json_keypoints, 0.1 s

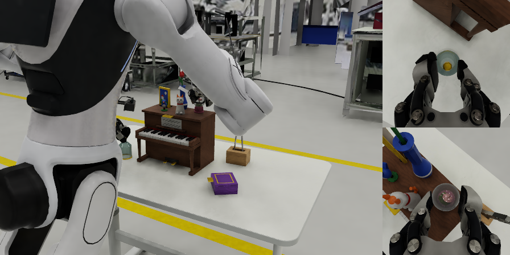R 475 -70 242, 53 55 -64, 71 -70 0, 44. L 354 201 82, 34 -47 -82, -81 -59 0, 32. Camera -658 -730 565, 81 50 -31, 52 -85 0
{"right": {"points": [410.9, -136.0, 319.4, 452.0, -47.4, 242.5, 498.1, -92.5, 242.2]}, "left": {"points": [313.6, 256.5, 179.8, 332.9, 185.3, 81.6, 375.0, 215.8, 81.6]}}

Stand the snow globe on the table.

{"right": {"points": [411.1, -138.6, 331.0, 457.9, -55.4, 254.1, 493.2, -90.2, 254.0]}, "left": {"points": [309.7, 260.9, 187.5, 328.7, 189.5, 89.3, 371.3, 220.4, 89.2]}}
